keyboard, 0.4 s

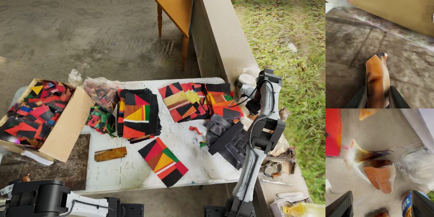R 474 884 584, 21 98 4, 84 -20 51, 59. L -582 931 228, -38 46 80, 91 1 42, 23. Camera 970, 0 83 56, 100 0 0

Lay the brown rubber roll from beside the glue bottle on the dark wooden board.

R> d3 f1 w2 L> f3 x5
